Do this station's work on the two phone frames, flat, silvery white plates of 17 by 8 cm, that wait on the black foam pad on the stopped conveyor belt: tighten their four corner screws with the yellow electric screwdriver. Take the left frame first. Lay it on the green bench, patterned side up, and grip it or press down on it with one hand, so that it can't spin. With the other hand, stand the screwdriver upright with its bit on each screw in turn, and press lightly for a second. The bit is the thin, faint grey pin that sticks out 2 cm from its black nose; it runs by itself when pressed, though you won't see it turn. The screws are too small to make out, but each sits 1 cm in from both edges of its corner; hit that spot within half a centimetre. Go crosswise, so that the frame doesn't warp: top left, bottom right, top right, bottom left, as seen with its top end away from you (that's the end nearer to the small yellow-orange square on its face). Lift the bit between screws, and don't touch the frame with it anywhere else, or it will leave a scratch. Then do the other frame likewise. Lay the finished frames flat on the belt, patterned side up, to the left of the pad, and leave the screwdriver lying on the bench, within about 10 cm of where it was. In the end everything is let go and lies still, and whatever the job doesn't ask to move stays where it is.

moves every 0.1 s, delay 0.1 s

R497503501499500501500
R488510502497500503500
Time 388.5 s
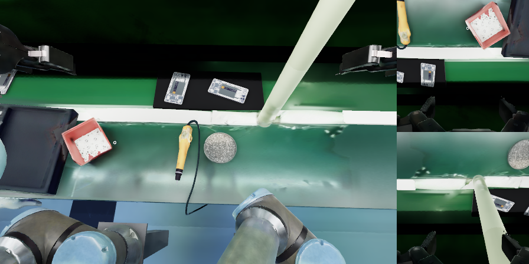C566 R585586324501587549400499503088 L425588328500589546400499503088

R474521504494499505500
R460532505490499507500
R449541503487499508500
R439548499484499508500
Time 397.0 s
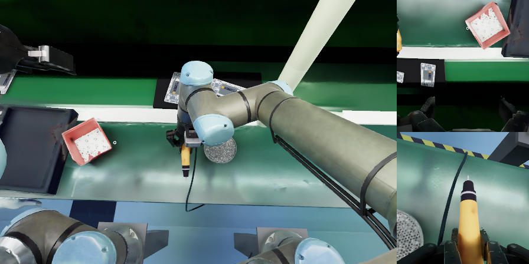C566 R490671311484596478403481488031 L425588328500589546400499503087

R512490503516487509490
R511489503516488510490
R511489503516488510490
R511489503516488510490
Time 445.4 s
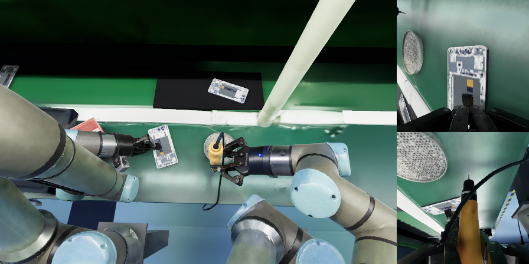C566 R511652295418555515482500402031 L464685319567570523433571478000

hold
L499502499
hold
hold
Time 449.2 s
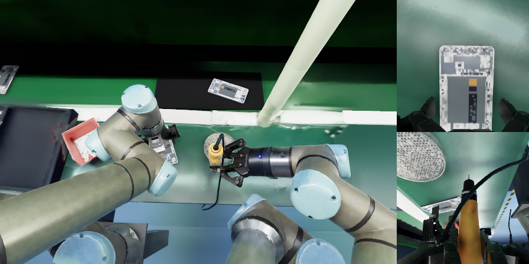C566 R511652295417554515482500402031 L466685320500600501405500468087

L500505499
L499505499
L500505499
L500504499
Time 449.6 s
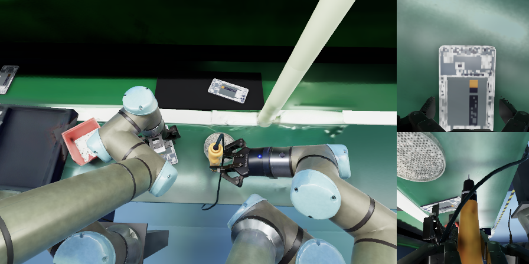C566 R511652295417554515482500402031 L466686320500600501405500468087

L500504499
L500503500
L499503500
L499503500
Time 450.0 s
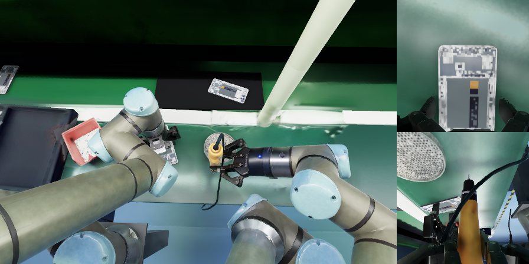C566 R511652295417554515482500402031 L467687320500600500405500468087

L500503500
L500503499
L499503499
L499503499
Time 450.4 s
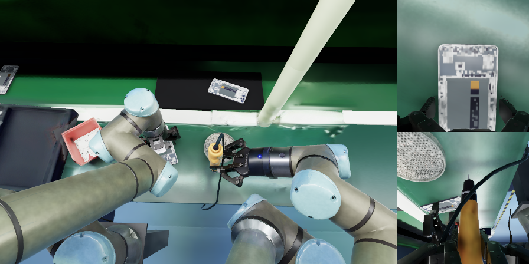C566 R511652295417554515482500402031 L467688320500600501405500468087

L499504499
L500504499
L500503499
hold
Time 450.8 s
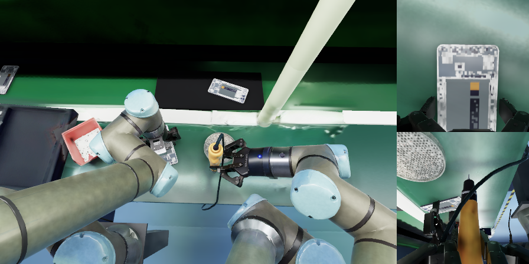C566 R511652295417554515482500402031 L467689320500600501405500468087

hold
hold
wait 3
L500500500500500500460
L500500500500500500460
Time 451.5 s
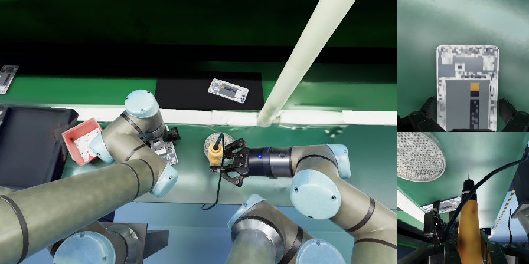C566 R511652295417554515482500402031 L467689320500600500405500469086

L500500500500500500460
L499500500500500500460
L500500500500500500460
L500500500500500500460
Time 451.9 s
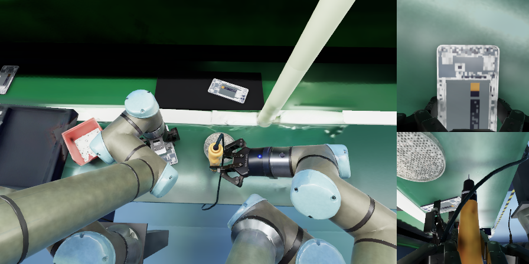C566 R511652295417554515482500402031 L467689320500600500405500469080

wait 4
L498484504500502500490
L497468508500503500490
L492457524500510500490
L487460536500514500490
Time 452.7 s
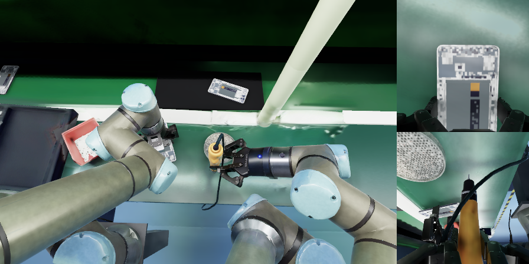C566 R511652295417554515482500402031 L466683322500600500404500472080

L483463547500518500490
L483465547500517500490
L484468544500516500490
L485471539500515500490
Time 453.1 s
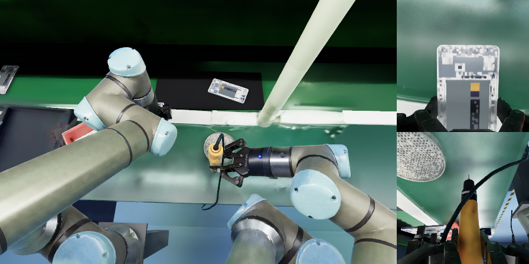C566 R511652295417554515482500402031 L460669338500600500400500492080

L491483523500509500490
L497493510500504500490
hold
hold
